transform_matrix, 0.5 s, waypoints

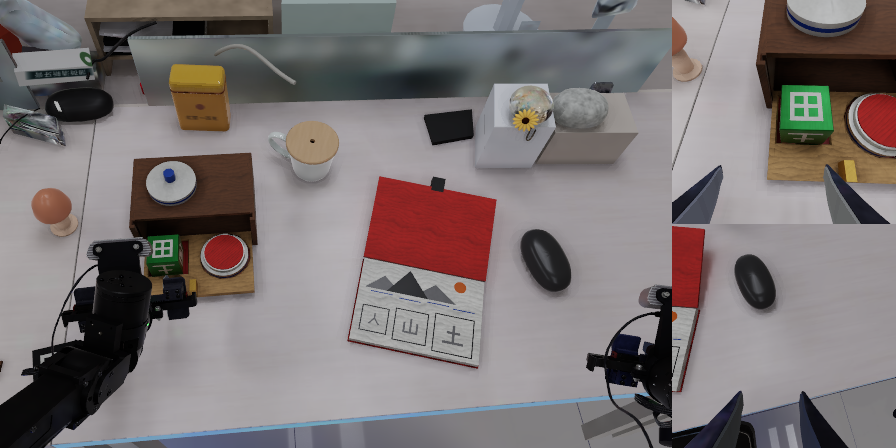R 233 -430 170, 63 -14 -77, -21 -98 0, 39. L 384 223 81, 77 6 -64, 8 -100 0, 72. Camera 30 15 865, 49 -9 -86, -7 -100 7
right matrix: 0.748 -0.212 0.629 0.233 -0.160 -0.977 -0.139 -0.430 0.644 0.004 -0.765 0.170; gripper: 0.039
left matrix: 0.638 0.081 0.765 0.384 0.053 -0.997 0.061 0.223 0.768 0.001 -0.641 0.081; gripper: 0.072

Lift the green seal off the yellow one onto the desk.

right matrix: 0.749 -0.212 0.628 0.233 -0.159 -0.977 -0.140 -0.430 0.644 0.005 -0.765 0.170; gripper: 0.040
left matrix: 0.505 0.050 0.862 0.417 0.026 -0.999 0.043 0.197 0.863 0.001 -0.506 0.069; gripper: 0.070
